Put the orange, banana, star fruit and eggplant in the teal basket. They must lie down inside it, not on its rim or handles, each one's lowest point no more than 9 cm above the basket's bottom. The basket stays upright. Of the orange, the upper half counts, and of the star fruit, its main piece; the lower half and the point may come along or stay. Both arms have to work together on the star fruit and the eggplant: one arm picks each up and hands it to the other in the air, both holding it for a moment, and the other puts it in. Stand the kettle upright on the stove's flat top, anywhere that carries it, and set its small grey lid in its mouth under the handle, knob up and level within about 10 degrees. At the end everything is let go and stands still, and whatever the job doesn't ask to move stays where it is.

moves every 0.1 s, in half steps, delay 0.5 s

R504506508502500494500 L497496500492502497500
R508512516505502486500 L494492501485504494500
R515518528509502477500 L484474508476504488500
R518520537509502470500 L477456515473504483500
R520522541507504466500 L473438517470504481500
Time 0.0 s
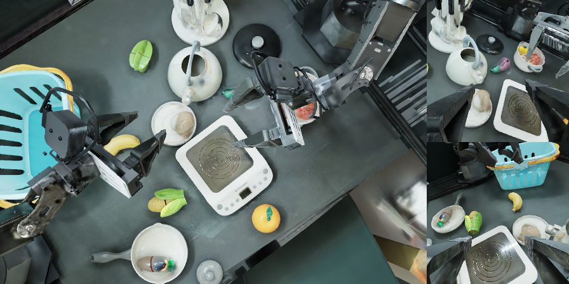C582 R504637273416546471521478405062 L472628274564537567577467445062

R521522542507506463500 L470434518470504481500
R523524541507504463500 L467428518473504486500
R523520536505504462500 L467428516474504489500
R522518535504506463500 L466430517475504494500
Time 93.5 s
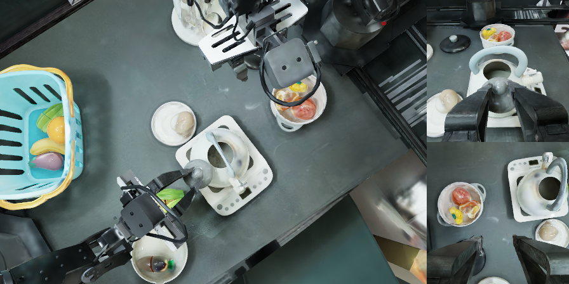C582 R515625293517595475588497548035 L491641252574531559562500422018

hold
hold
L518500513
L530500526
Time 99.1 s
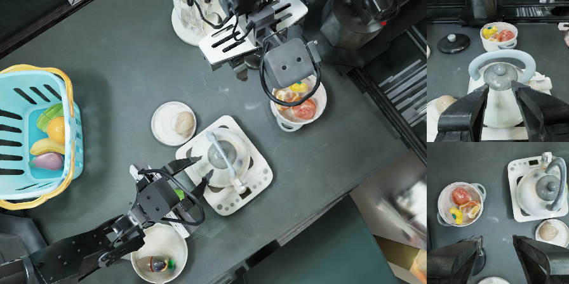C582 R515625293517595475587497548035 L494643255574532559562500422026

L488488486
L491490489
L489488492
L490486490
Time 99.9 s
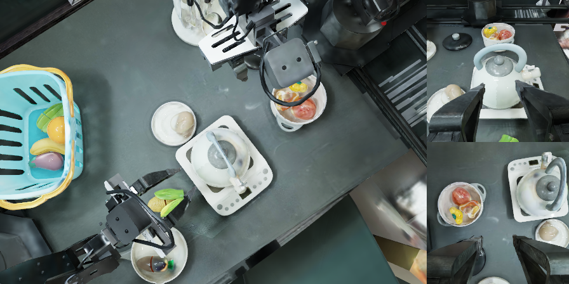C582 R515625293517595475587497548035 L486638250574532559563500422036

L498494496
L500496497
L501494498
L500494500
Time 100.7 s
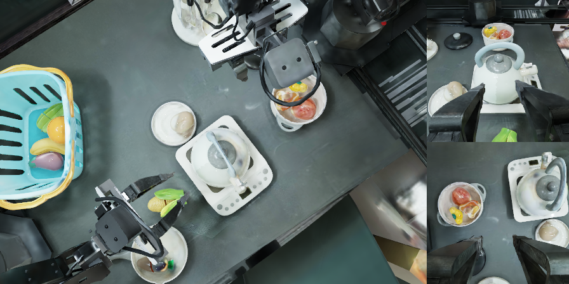C582 R515625293517595475587497548035 L484636248574532559563499422036

hold
hold
hold
hold
hold
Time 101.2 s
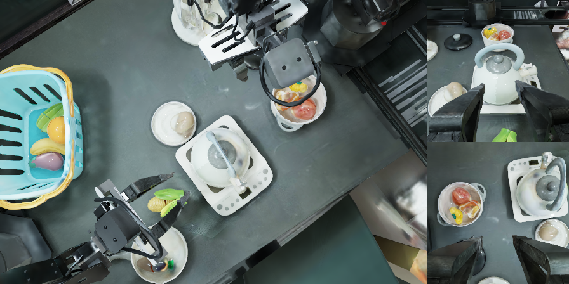C582 R515625293517595475588497548035 L484636248574532559562499422036

hold
hold
hold
hold
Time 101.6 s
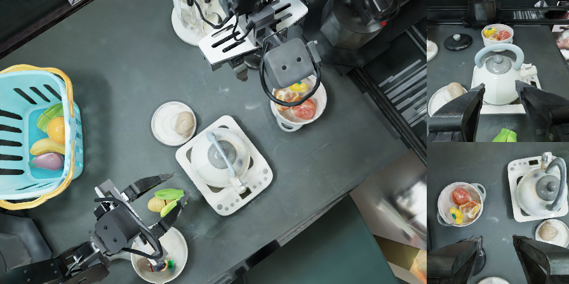C582 R515625293517595475588497548035 L484636248574531559562499422036

hold
hold
hold
hold
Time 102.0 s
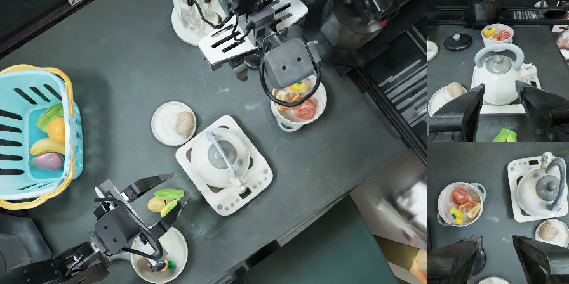C582 R515625293517595475588497548035 L484636248574531559562499422036

done
